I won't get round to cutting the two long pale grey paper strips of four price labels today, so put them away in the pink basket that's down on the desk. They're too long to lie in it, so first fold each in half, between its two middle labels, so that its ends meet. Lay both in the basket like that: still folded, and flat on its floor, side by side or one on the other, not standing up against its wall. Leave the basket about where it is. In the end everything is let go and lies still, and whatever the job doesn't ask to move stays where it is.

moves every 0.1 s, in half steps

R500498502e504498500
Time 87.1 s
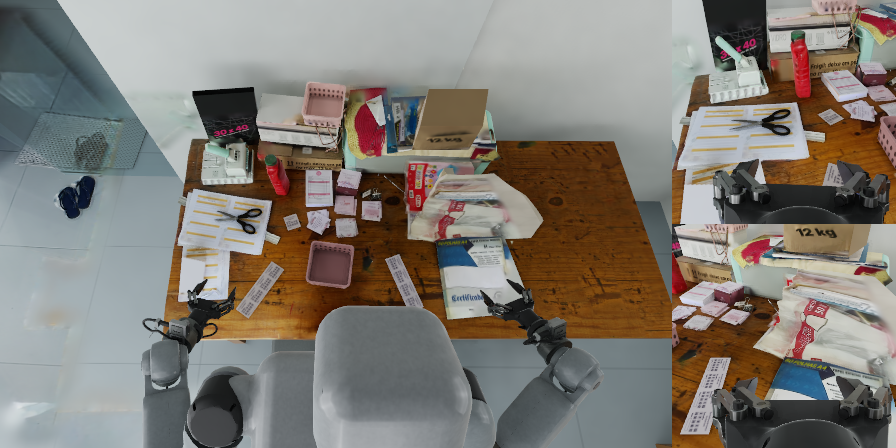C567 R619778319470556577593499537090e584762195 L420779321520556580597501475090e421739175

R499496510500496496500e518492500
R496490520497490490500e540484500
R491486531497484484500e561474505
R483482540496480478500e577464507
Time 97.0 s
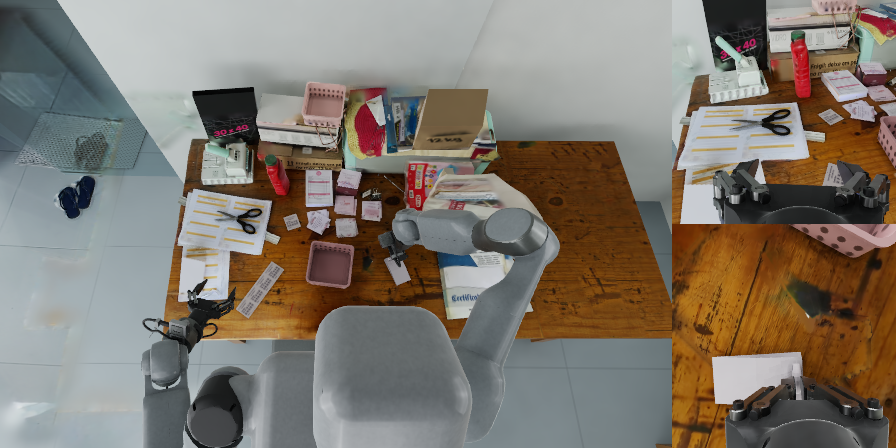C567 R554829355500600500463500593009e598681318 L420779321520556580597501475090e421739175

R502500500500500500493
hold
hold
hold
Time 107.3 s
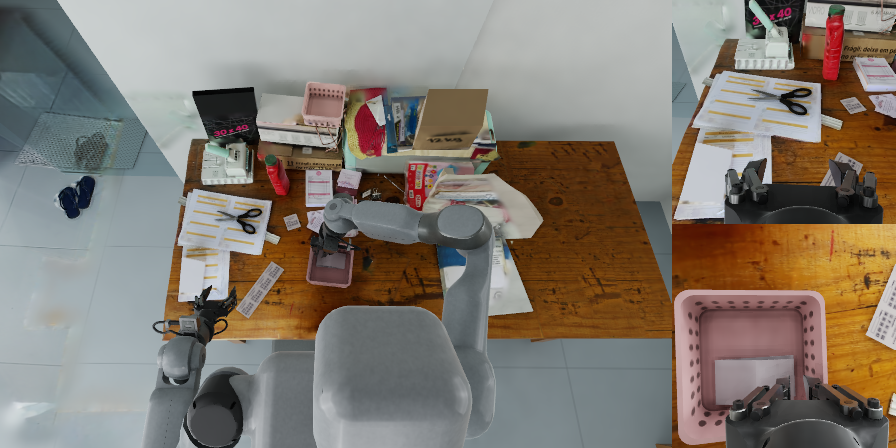C567 R488817352479597491403480512018e577696327 L420785319505566575600494499070e412734176

R510424497 L515524489485484493494e431462520
R519428492 L511522489486482495490
R531434487 L511522491488482495491
R537438487 L514518495490484495494e464502529
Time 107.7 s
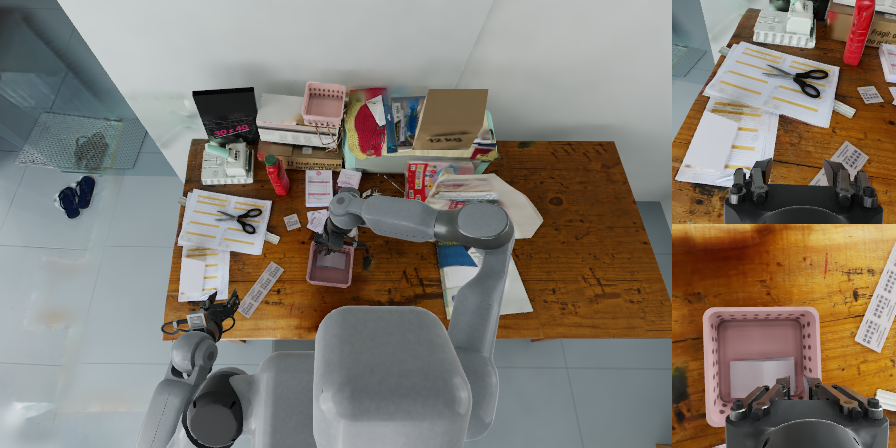C567 R492804349479597491403480512018e585688325 L421791317497573568599491514059e403731180

R550458480 L512518495488482495491e465508533
R562476472 L512518495488482495492
R570486470 L512516497489484493494
R570490470 L512518497489482493491e483526536
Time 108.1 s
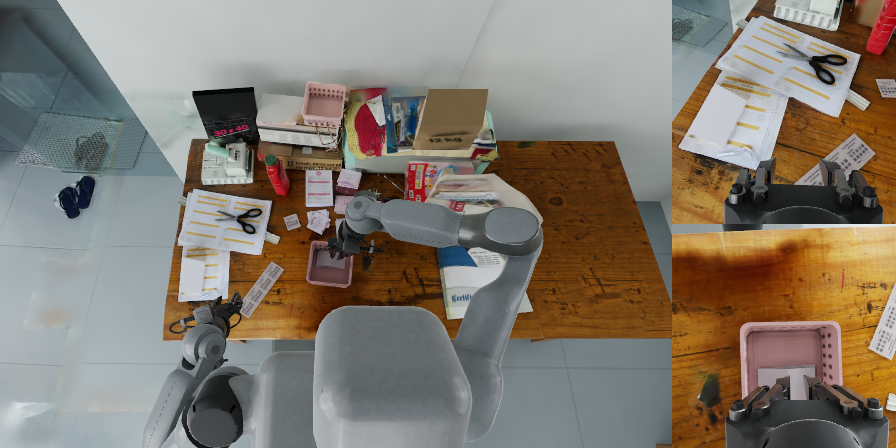C567 R503799344479597492403480512018e597684320 L422795315491580560595489529050e400736187

R569496468 L508520495488480495492e476522542
R571498466 L508520495488482495494
R571498466 L508520497488482495490
R569498468 L508522497487480493492e476520546
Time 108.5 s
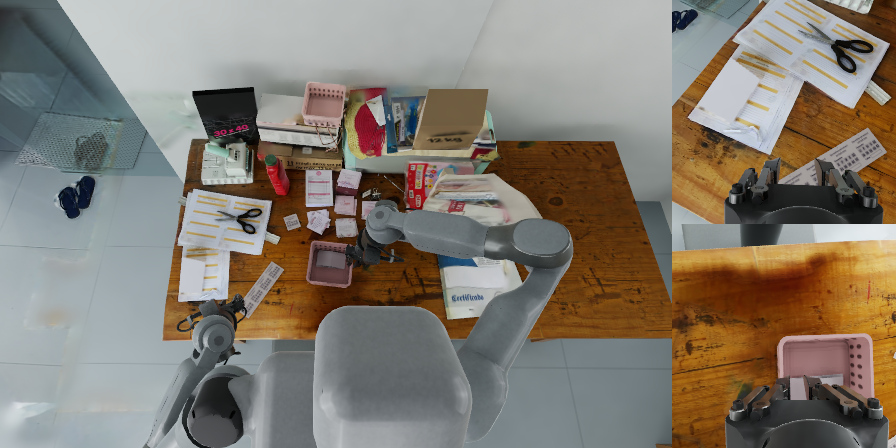C567 R516798337479597492403480512018e609682312 L423799314486586550589489544039e398743195

R569498468 L508520497489480493495e462504551
R569498466 L503522494488482497491
R569498466 L507522493488482495491
R567498466 L508522497487482493494e476510550
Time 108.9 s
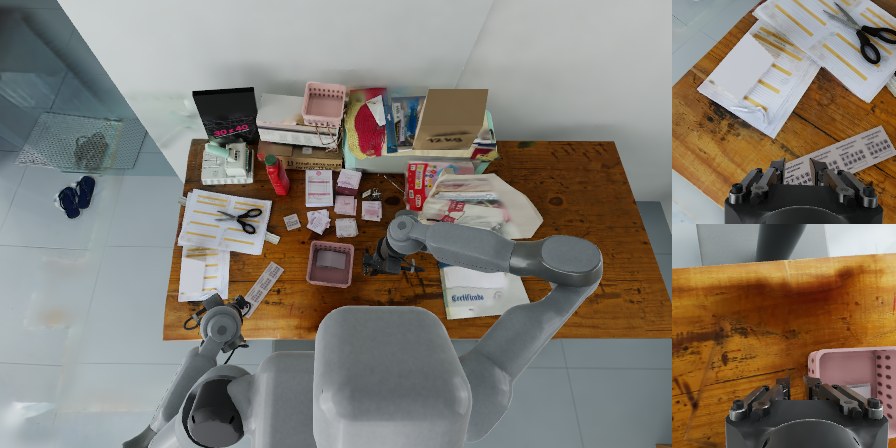C567 R530798330479597492403480512018e620682302 L425803312484590540582490557029e394746204

R567498466 L506522497488480495495e463498555
R569498466 L500522496488480497500
R569498466e550496429 L505522493488482495500
R567498466e548498426 L506522495488480495500e427450579
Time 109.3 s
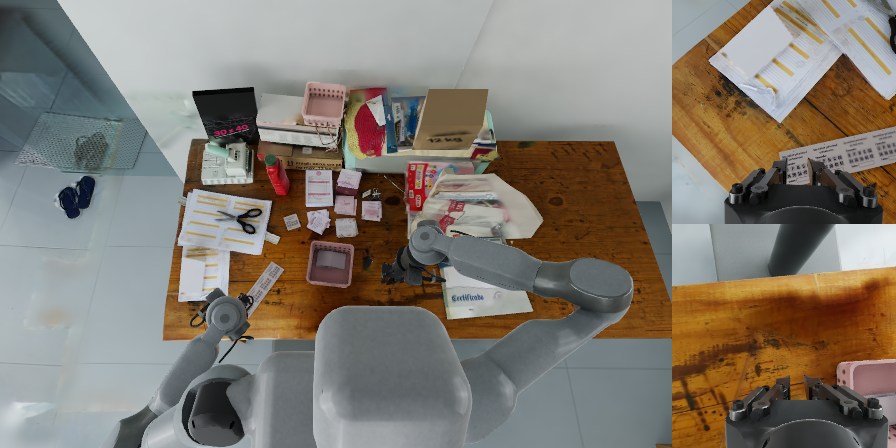C567 R543798323479597492403480512018e630682289 L426808311482594529571492570025e388746215

R567496466 L502522496488482497500e418432592
R561498468 L497520494488484497500
R540498480 L498514496492490499500
R531498483 L498510498494492499500e479476536
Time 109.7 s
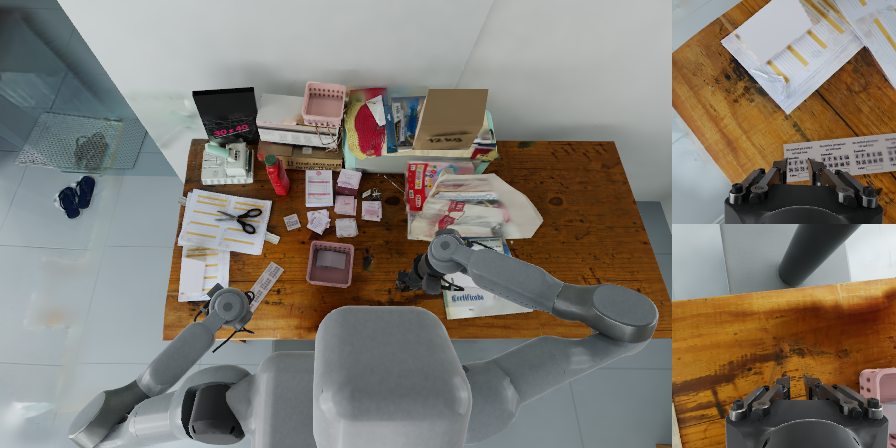C567 R553798318479597492403480512018e637684276 L426811309482596520564496577025e377737228

R533498483 L502512496494490497500e479476536
R531500483 L498510500494490499500
R525500488 L500510498496494498500
R521500490 L500506500496494498500e488484525
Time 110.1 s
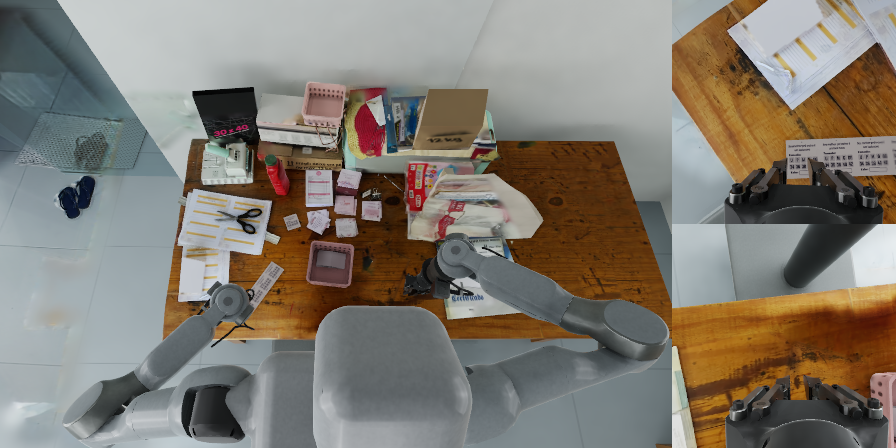C567 R558797315479597492403480512018e640686269 L427813309483597515559498581025e375735233

R517500490 L502506498496494498500e485476529
R513500493 L496504502
R511500493 L500506498498498500500
R509500493 L500504498498496500500e488480523
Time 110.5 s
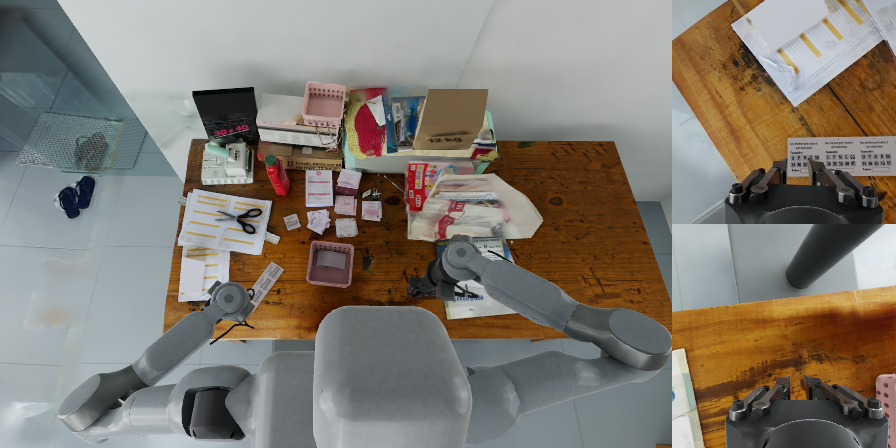C567 R561797314479597492403480512018e641687265 L427814309483598513557499582025e373732236

R509500493 L500504500e485472529
R511500493 L496502500498498500500
R510500495
R504500498e500492498 Le493488515
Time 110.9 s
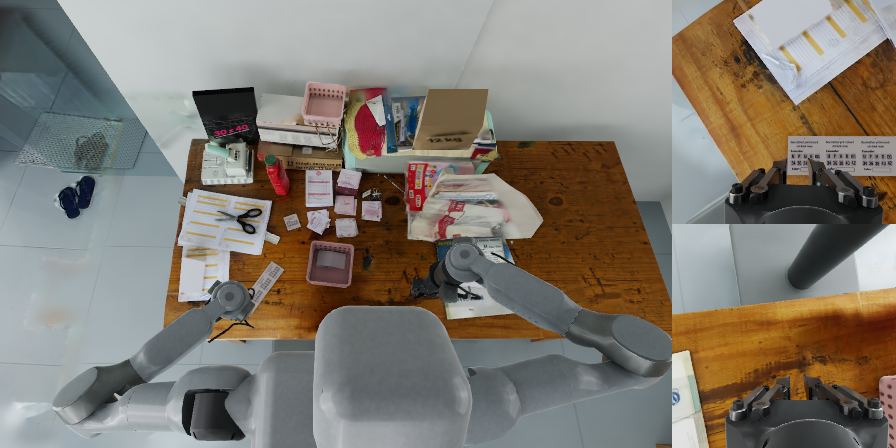C567 R562797313478597492403480513018e642687263 L427814308483598512556499583025e371728239

Re498490502 Le493488515
hold
hold
hold
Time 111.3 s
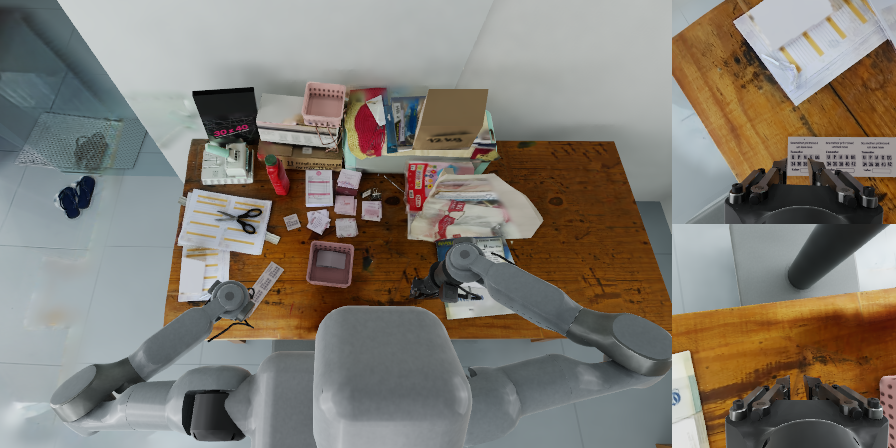C567 R562797313479597492403480513018e642686263 L427814309483598512556499583025e371727240

hold
hold
hold
hold
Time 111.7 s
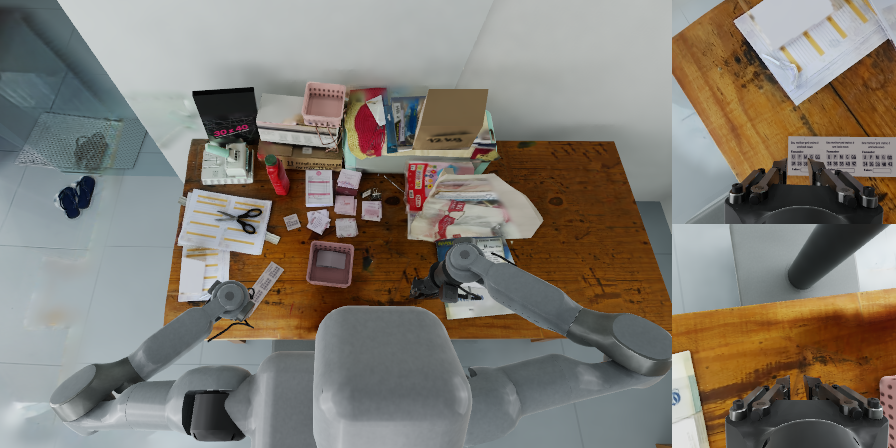C567 R562797313479597492403480512018e642686263 L427814308483598512556500583025e371727240

hold
L496520496
L491538493
L491530489
L495526490e497492510
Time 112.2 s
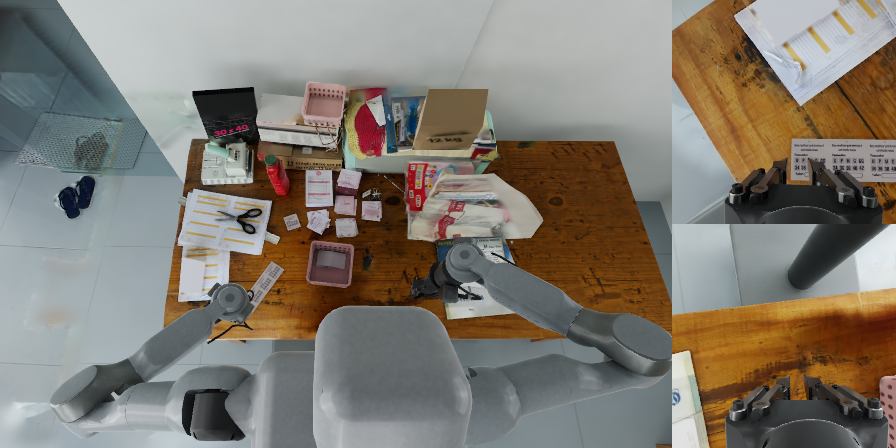C567 R562797313479597492403480512018e642686263 L426819308483598512555499583025e371727240

L497528494e497494512
L493528495
L496524498500498502500
L498520498
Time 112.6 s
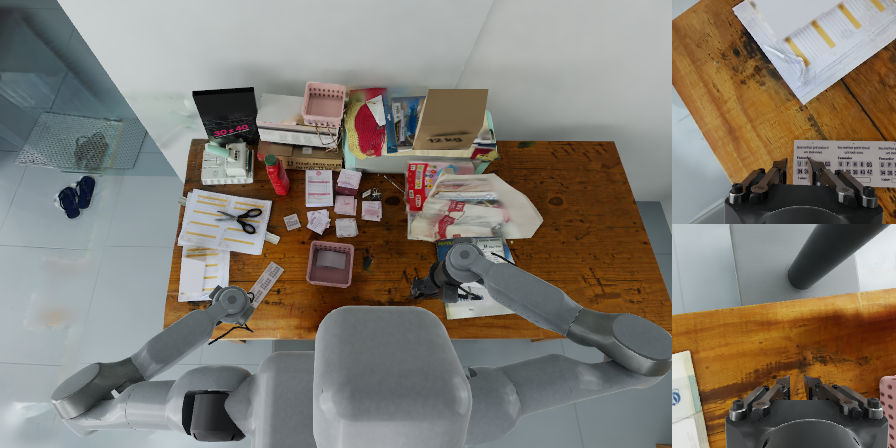C567 R562797313479597492403480512018e642686263 L425824307483598512555499584025e371727241

L500516496e497494510
L498514496e495490512
L498510498
L500510498
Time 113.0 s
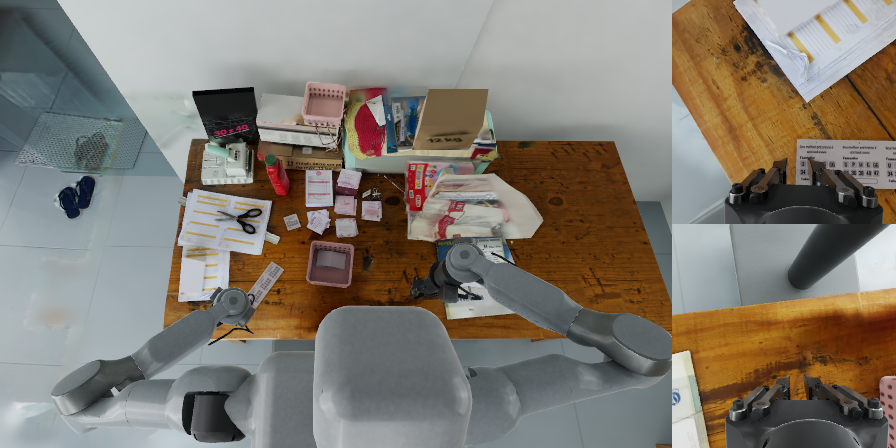C567 R562797313479597492403480512018e642686263 L425827307483598512555500584025e370726242

L500512500
L500510500
L502506498498500500475
L502502498498500498475e499494508
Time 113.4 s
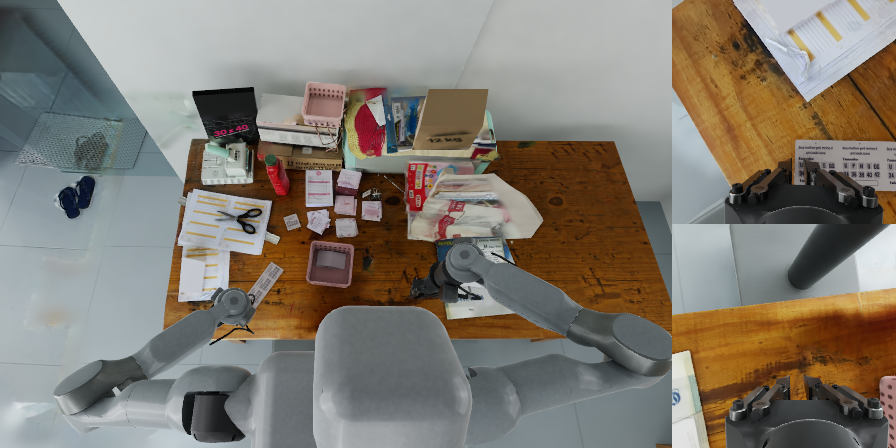C567 R562797313479597492403480512018e642686263 L425828307483598511555500584012e371727242

L500500500500500498485e497492506
L496500502500500502492
L500500500500500500492
L502500500500500500492
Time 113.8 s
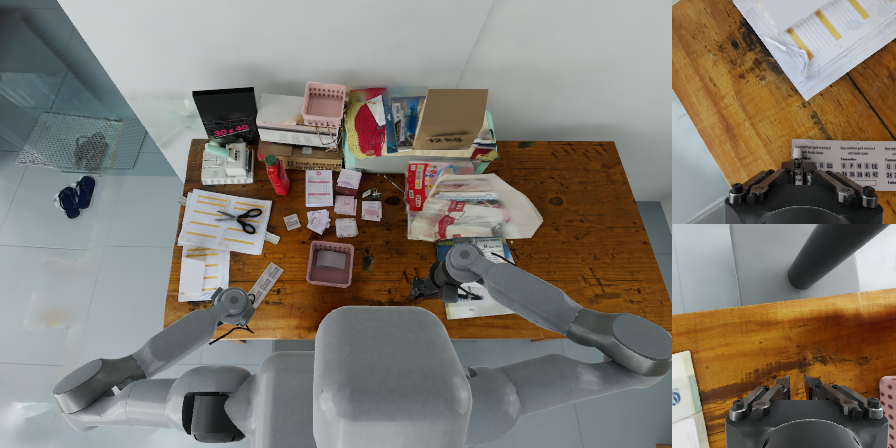C567 R562797313479597492403480512018e642686263 L425828307483598511554500584008e370727243

hold
hold
hold
hold
L502480502
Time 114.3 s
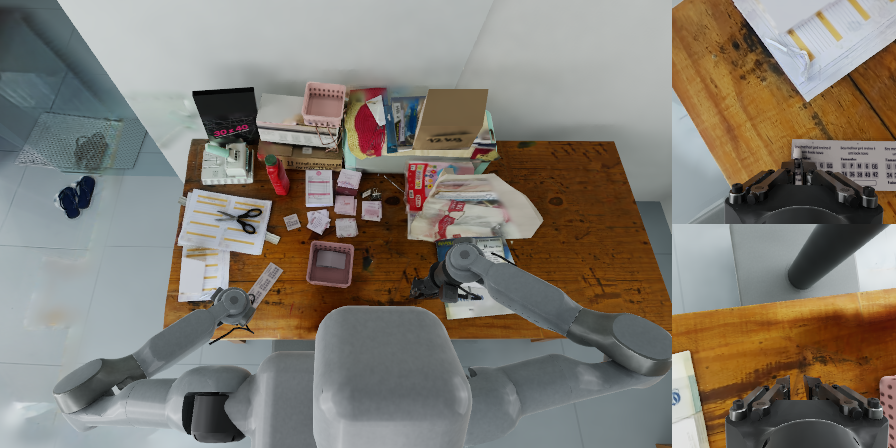C567 R562797313479597492403480512018e642686263 L424828307482598511554501584008e370726243

L502460504
L512434519
L517420529
L530418550
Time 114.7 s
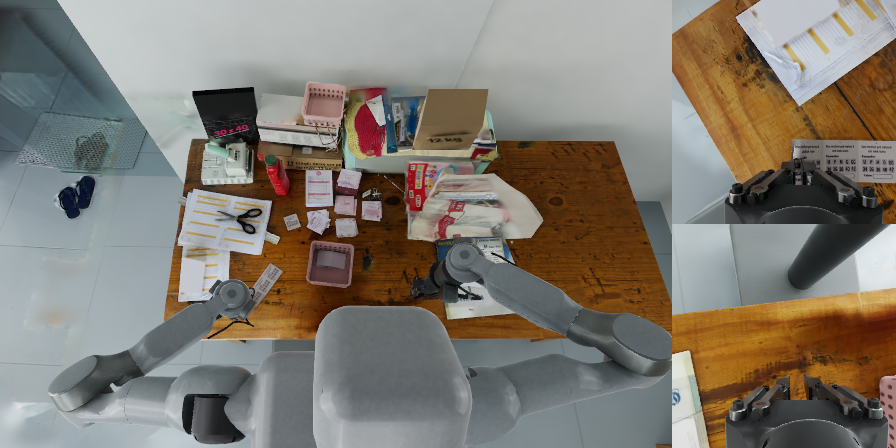C567 R562797313479597492403480512018e642686263 L427815310482598510554502584008e370724247

L537422561e504498568
L544444566e500470596
L532462565
L529476558
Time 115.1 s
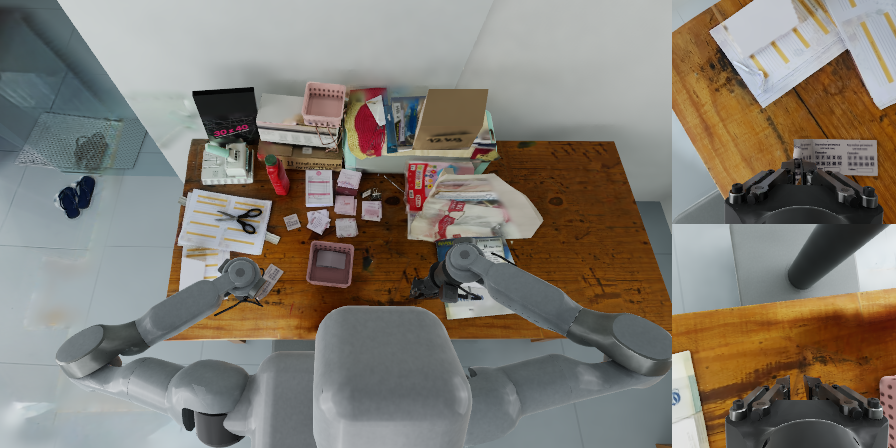C567 R562797313479597492403480512018e642686263 L435805322483598511554500584008e371722263

L529488560
L532500561
L531504559
L529516558
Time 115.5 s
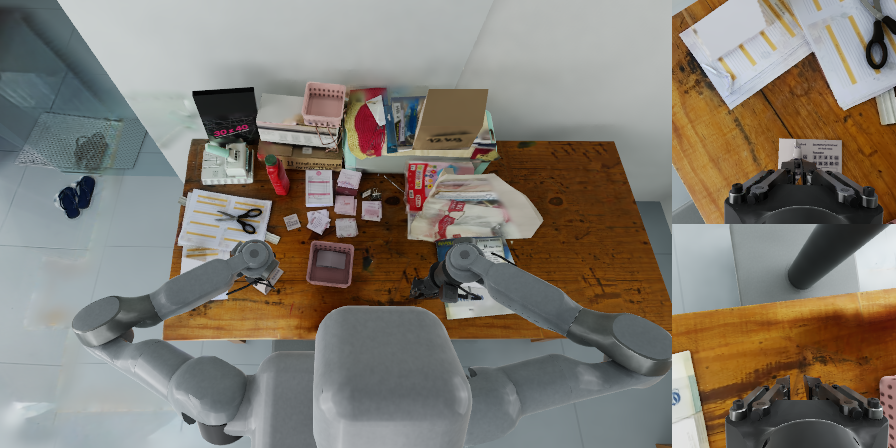C567 R562797313479597492403480512018e642686263 L443805334483598511555500584008e376720278

L529530556
L526534550
L522544544e530502546
L520552540e528500544
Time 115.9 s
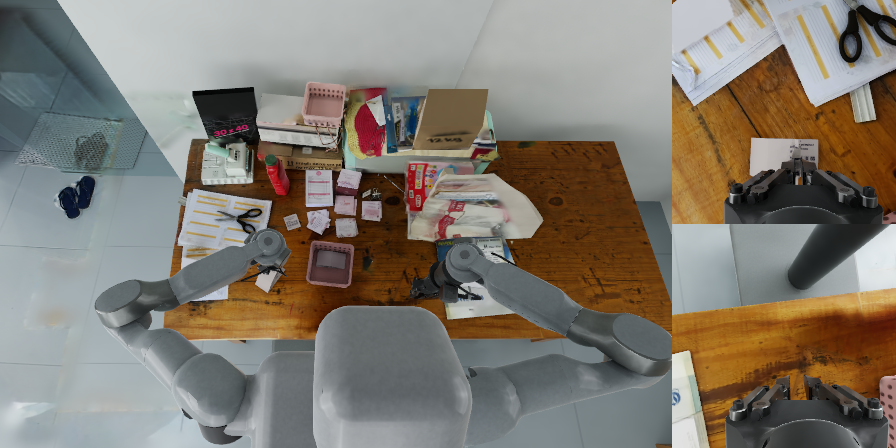C567 R562797313479597492403480512018e642686263 L449812343483598512555500584008e383724288

L511546529
L508542519
L503540512
L501540506e511502511
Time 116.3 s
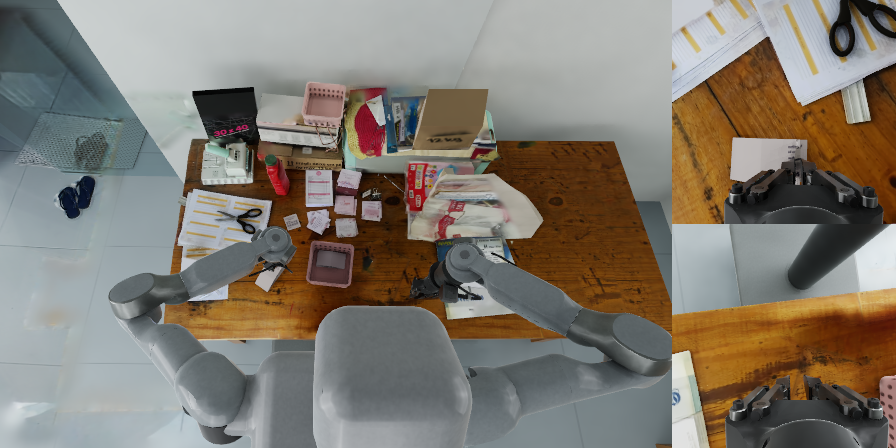C567 R562797313479597492403480512018e642686263 L451820347483598511555500584008e387726292

L501532506e507498511
L498524504
L500518502
L500518500
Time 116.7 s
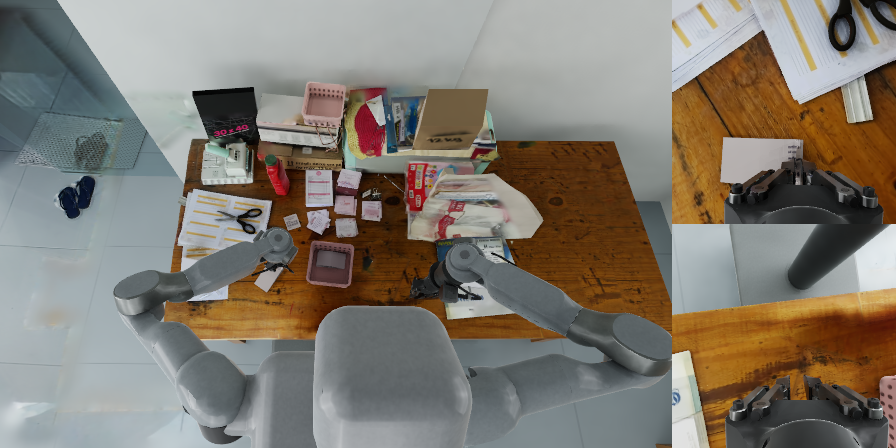C567 R562797313479597492403480512018e642686263 L451825348483598511555500584008e389726293

L500518498
L498516498
L498510498500500500516
L498506498500500500516e498492502
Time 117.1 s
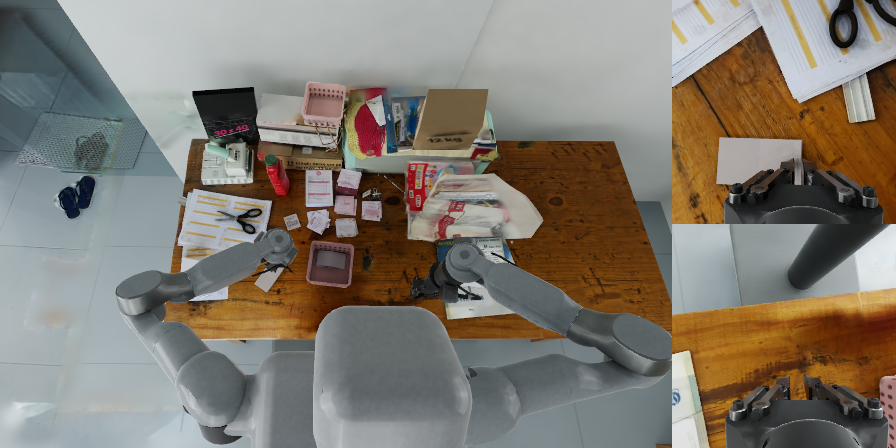C567 R562797313479597492403480512018e642686263 L451827348483598511555500584015e389727294

L498504498500500500514e498492504
hold
hold
hold
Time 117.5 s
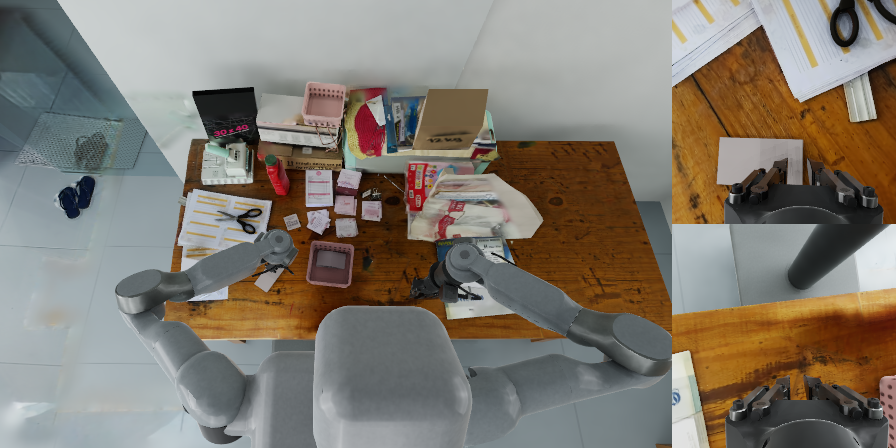C567 R562797313479597492403480512018e642686263 L451827348483598512555500584024e389726294

hold
L502504502
L502508504
L504508504
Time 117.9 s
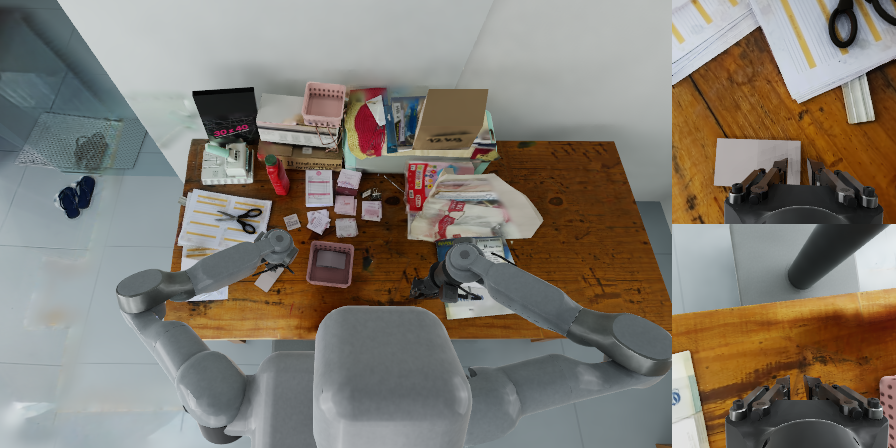C567 R562797313479597492403480512018e642686263 L451827349483598512554499584024e389727294

L502506500498502500476
L502504496498502500476
L502502496500500500486
L502502498500500500492
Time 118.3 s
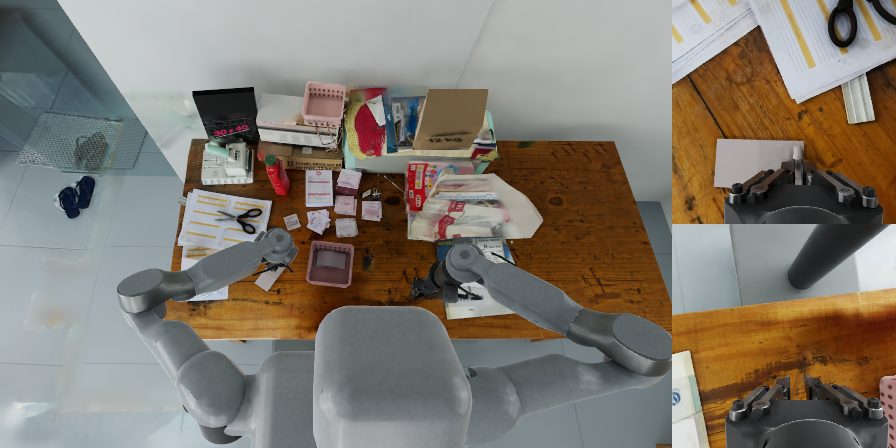C567 R562797313479597492403480512018e642686263 L451828349483598512554500584009e390727295

L502502498500502500492
L502502498500502500492
hold
hold
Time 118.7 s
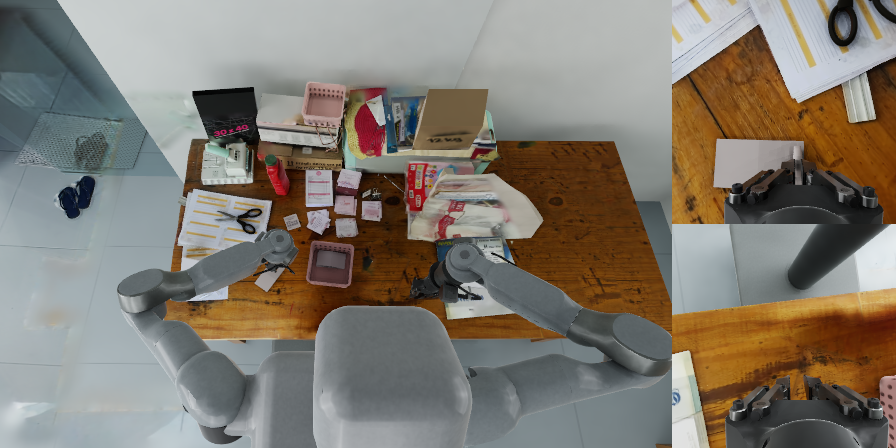C567 R562797313479597492403480512018e642686263 L451828349483598512555500584009e390727295

hold
hold
hold
hold
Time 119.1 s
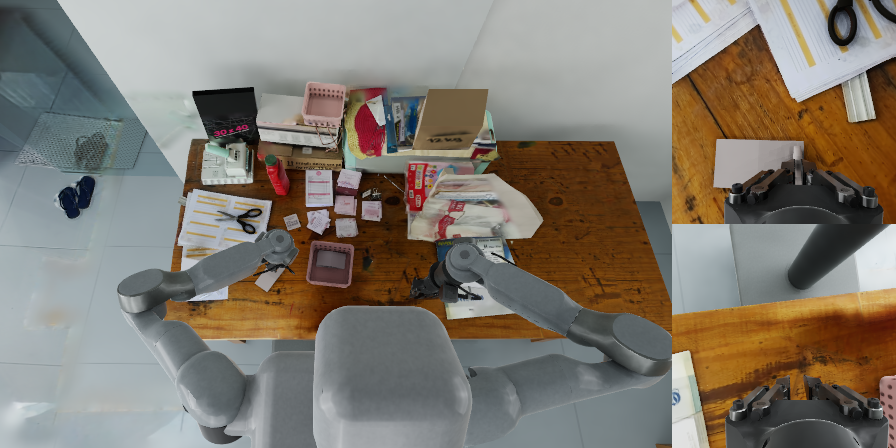C567 R562797313479597492403480512018e642686263 L452828349483598512555500584009e390727295

hold
hold
hold
hold
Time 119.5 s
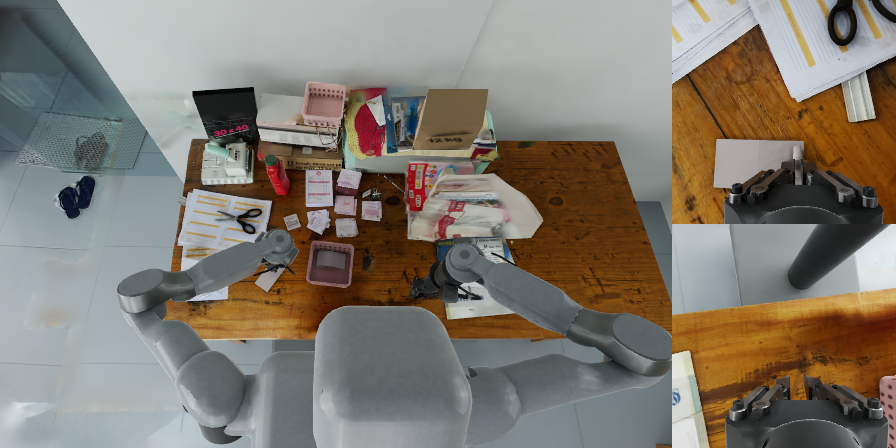C567 R562797313479597492403480512018e642686263 L452828349483598512555500584009e390727294

hold
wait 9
L498474498
L498450496
L498426500502508498492
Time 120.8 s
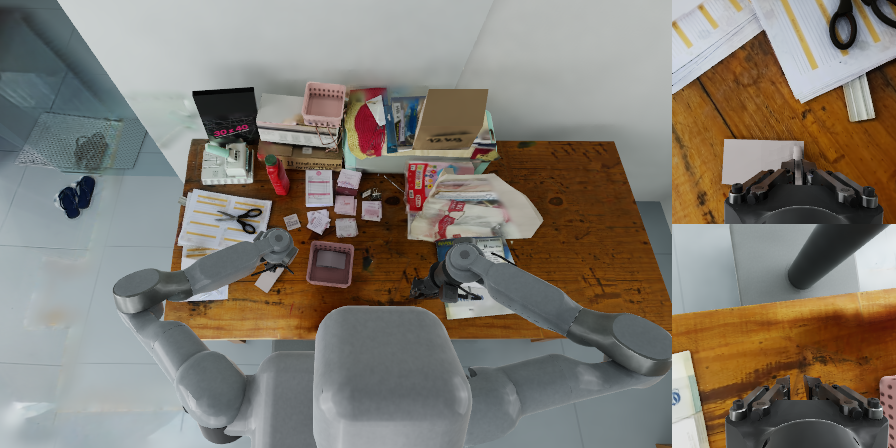C567 R562797313479597492403480512018e642686263 L451822347483598511556501583009e388724294

L502416500502516496492
L506418499504526496492
L512424499504532496492
L518428494504534496492
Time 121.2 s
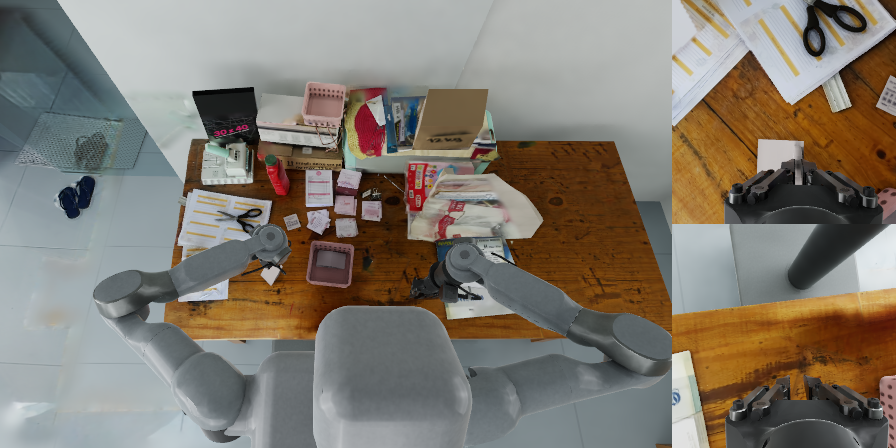C567 R562797313479597492403480512018e642686263 L453807346488598515572498570009e383717291

L522428496503534494492
L529434491503534494492
L535438491504534496492
L545446488504534496492
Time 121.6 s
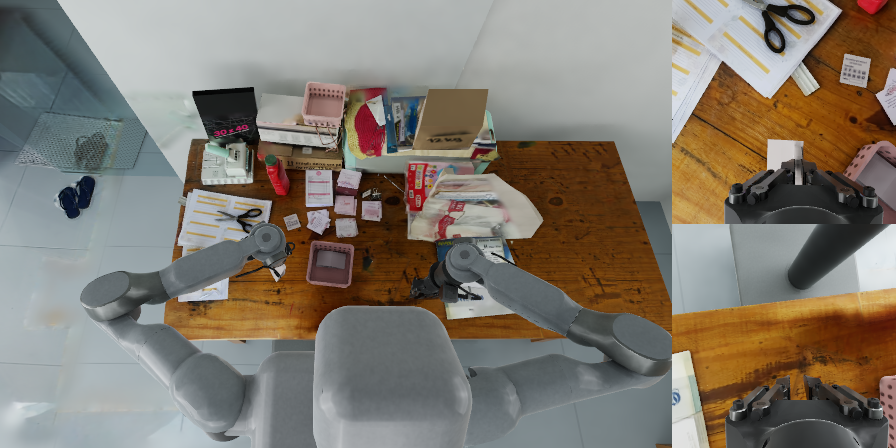C567 R562797313479597492403480512018e642686263 L459795344496598519587495549009e381712291

L549450490504534496492
L557460487504536496492e508474521
L561466487504534496492e512474525
L561476483502534496492
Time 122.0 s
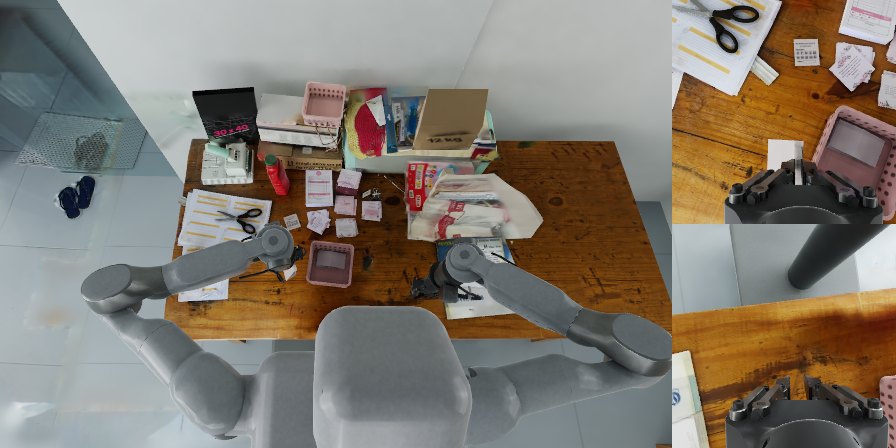C567 R562797313479597492403480512018e642686263 L471788340504598520596491525009e383709295

L563480484502536496492
L559488485502532496492
L549492488504526496492
L538494493502520498492e514484521
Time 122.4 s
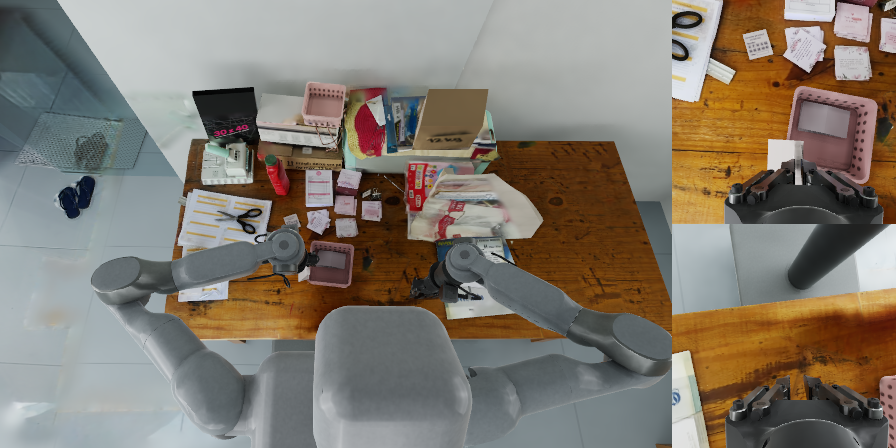C567 R562797313479597492403480512018e642686263 L483786337511597520599488503009e386709299

L522496496500512498492e510478517
L516496501502510500492
L514500501502510500492
L518498498502510498492
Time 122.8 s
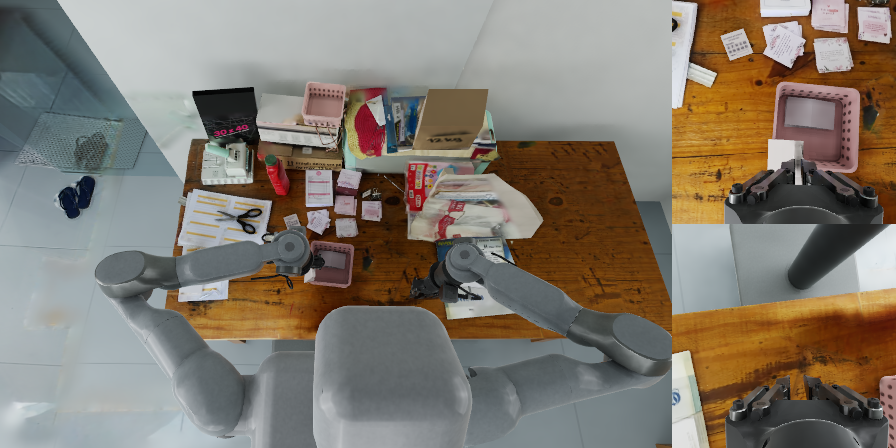C567 R562797313479597492403480512018e642686263 L487786336514597519599487494009e388706302

L514498501500506500492
L512498501500506500492e509482513
L510498501502506500492e505478512
L506498503502504500492
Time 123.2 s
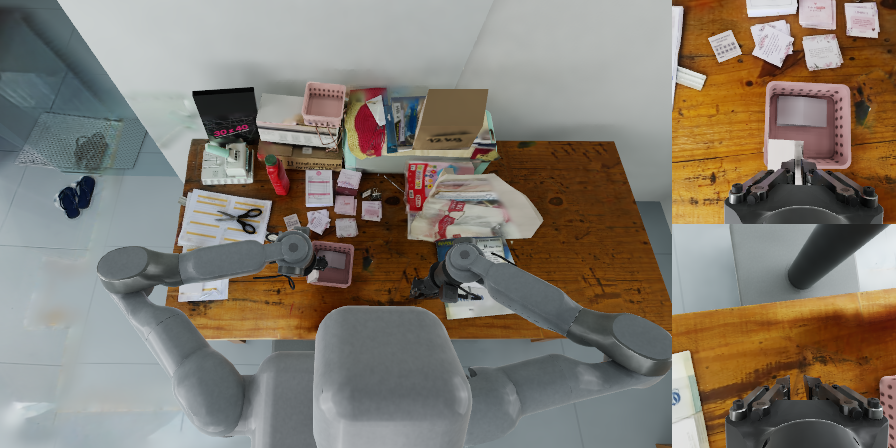C567 R562797313479597492403480512018e642686263 L490786335515597519599486490009e390704304

L510498501500506500492
L508498501
L504498504
L498498504
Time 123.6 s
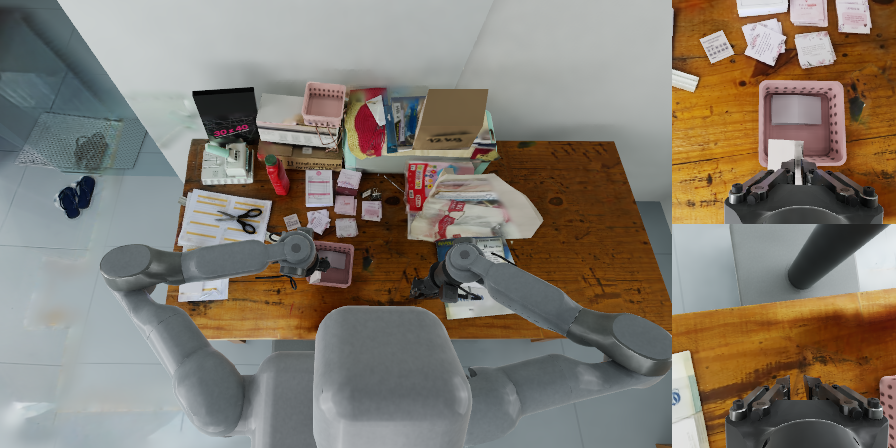C567 R562797313479597492403480512018e642686263 L491786334516597518598486487009e391704305

L499498506
L499498506
L497498506
L498498504
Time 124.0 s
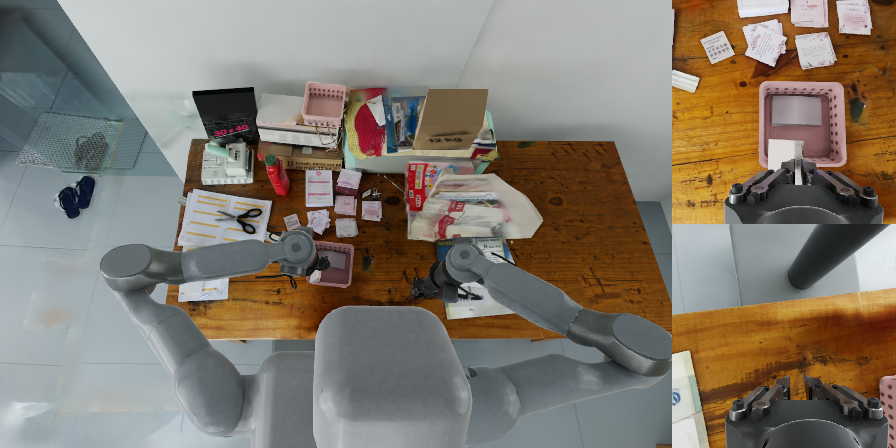C567 R562797313479597492403480512018e642686263 L491786335516597518598486487009e391704305

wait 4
L510500519500498498492
L519500536500496498492
L517512531
L510522517
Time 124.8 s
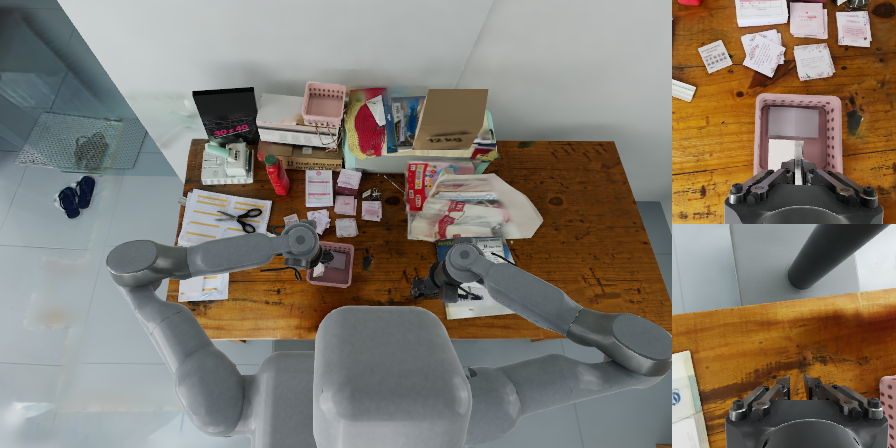C567 R562797313479597492403480512018e642686263 L494787340516597519598485489009e394705307

L502542502
L502556496
L509568493
L518572494500500498492
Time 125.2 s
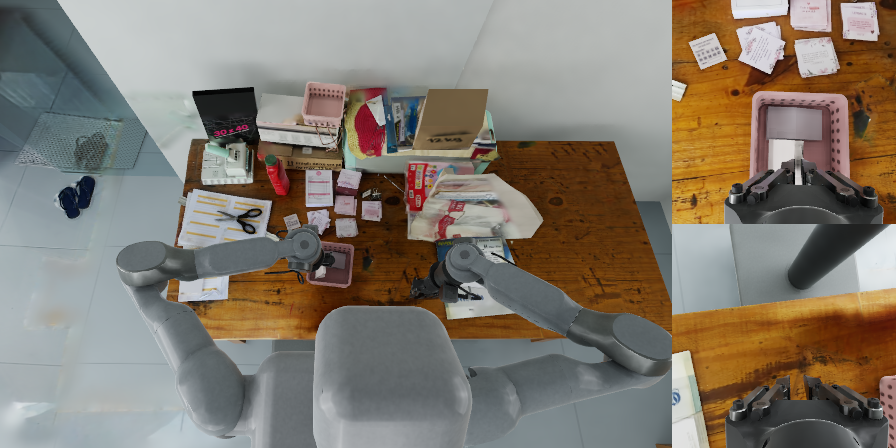C567 R562797313479597492403480512018e642686263 L495798341517597520598485489009e396710308

L511548493
L525538490
L550540494500500498492
L545542488
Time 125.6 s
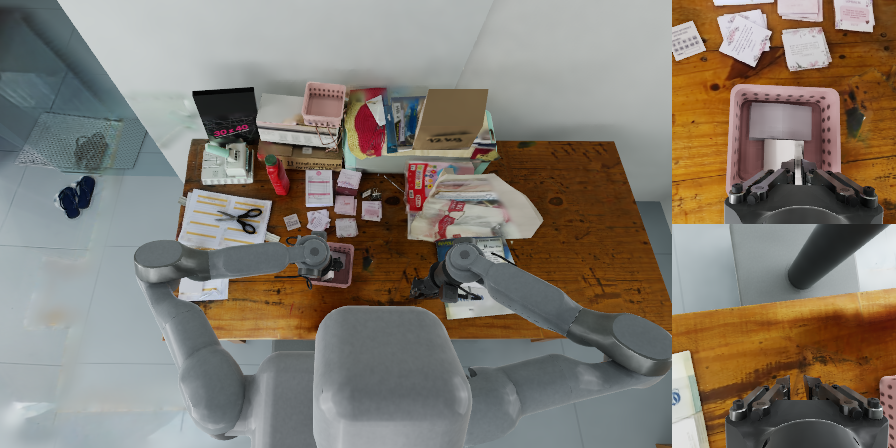C567 R562797313479597492403480512018e642686263 L502806340518596520598484489009e402715311

L535548491
L538552495498500498492
L535552491e530548501
L520546496e522544494
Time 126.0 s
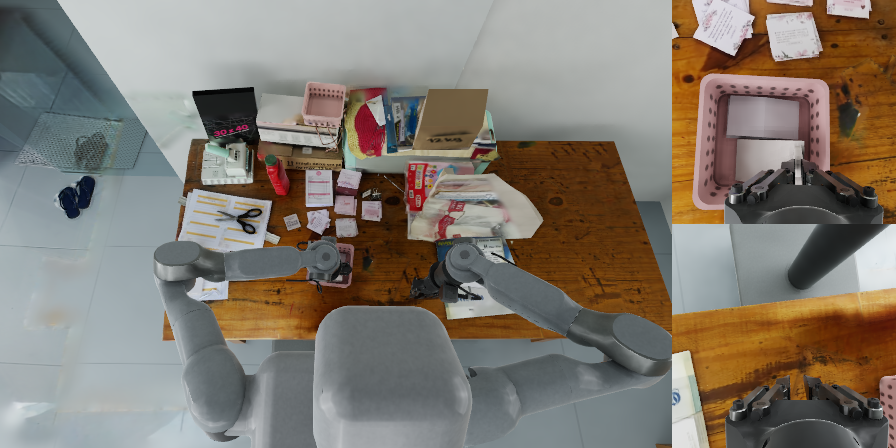C567 R562797313479597492403480512018e642686263 L509815339519596519598483489009e408722312

L516540495
L512534497
L508528495
L506522495
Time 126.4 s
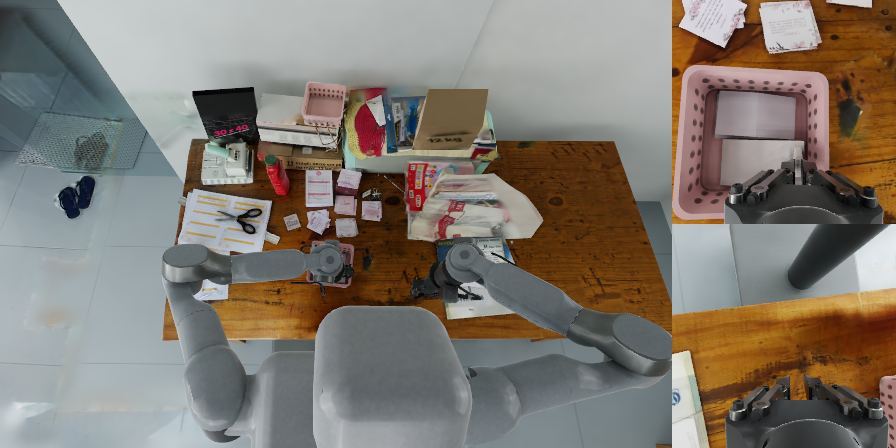C567 R562797313479597492403480512018e642686263 L511821339519596519598483489009e410726312

L504518496
L502516496
L500516496
L502516496
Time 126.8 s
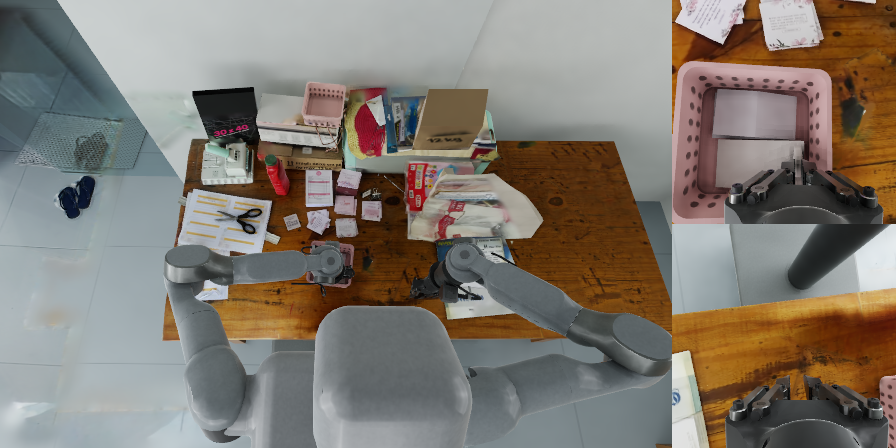C567 R562797313479597492403480512018e642686263 L511824339519596519598483490009e411727312

L502516496
L502516496
L500512496
L502506496e497510492
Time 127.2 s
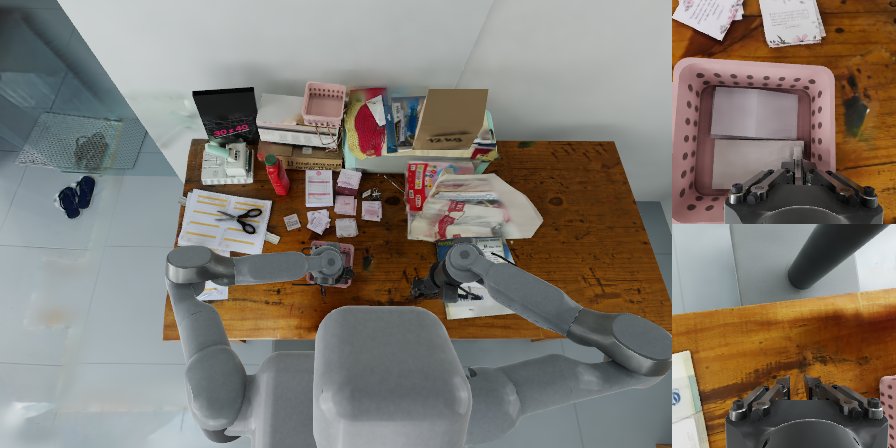C567 R562797313479597492403480512018e642686263 L511826339519596519598483490009e411728312

L502504496
L502502496
hold
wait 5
L500500500500500498514
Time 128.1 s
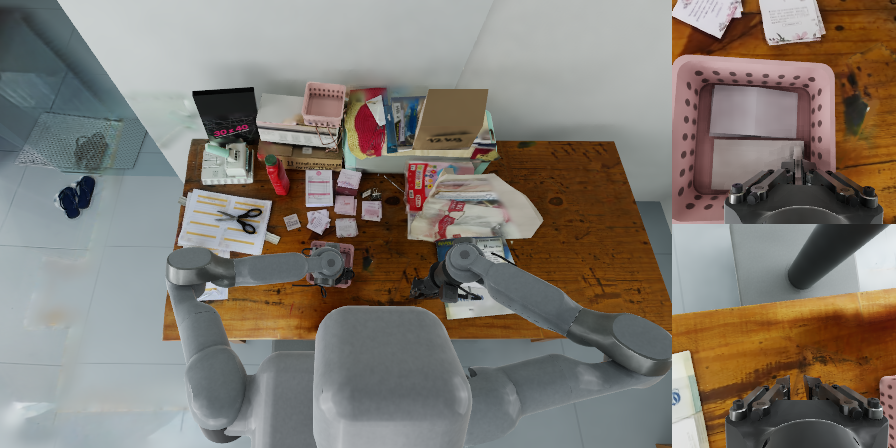C567 R562797313479597492403480512018e642686263 L511826339519596519598483489009e411729311

L500500500500500498510
L500500498500500500507
hold
hold
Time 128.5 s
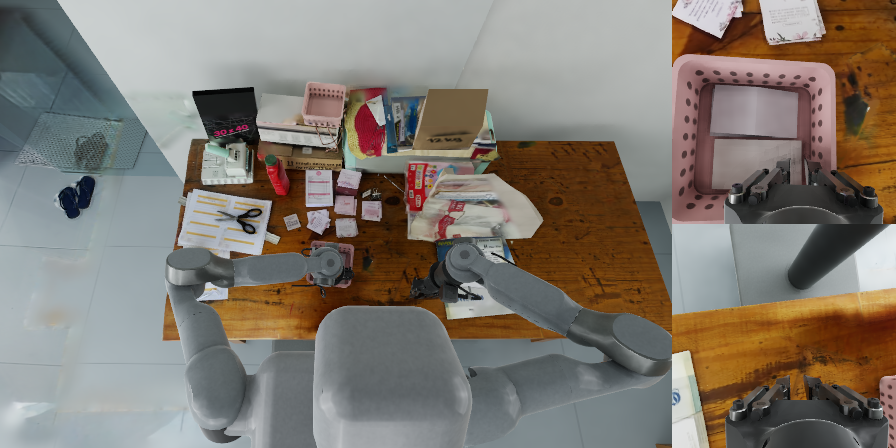C567 R562797313479597492403480512018e642686263 L511826339519596519598483489018e411729311

hold
L498474502
L494448505
L493414515
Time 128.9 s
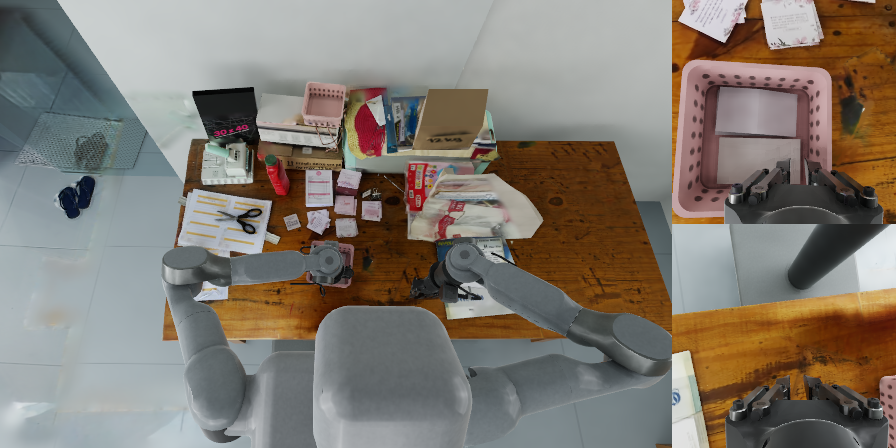C567 R562797313479597492403480512018e642686263 L510820338519597518598483490018e409727311

L491398515
L475396510e461464491
L458402502e448464480
L445436489
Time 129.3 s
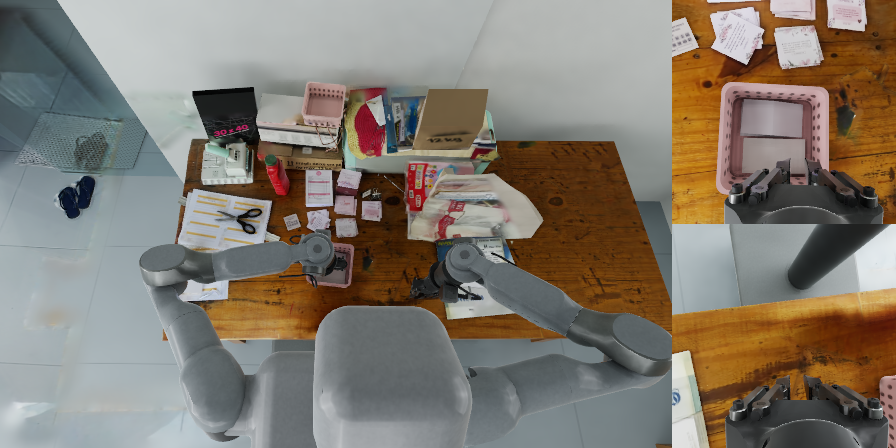C567 R562797313479597492403480512018e642686263 L503801339519596518598483490018e401719309

L440464483
L438484477
L438488477
L436492478
